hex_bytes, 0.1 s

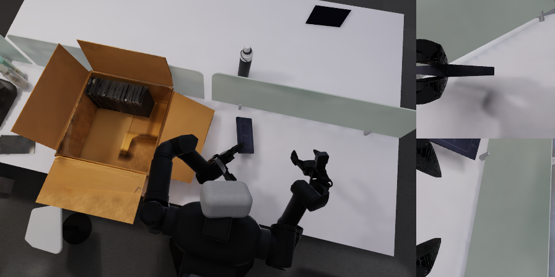R 436 1387 375, -5 60 80, 100 3 3, 92. L 145 1539 447, 65 42 63, -53 85 -2, 15. Camera 1624, -2 95 30, 100 3 0

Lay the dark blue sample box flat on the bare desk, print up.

80080080080080080000080F82A80D800800800E8D
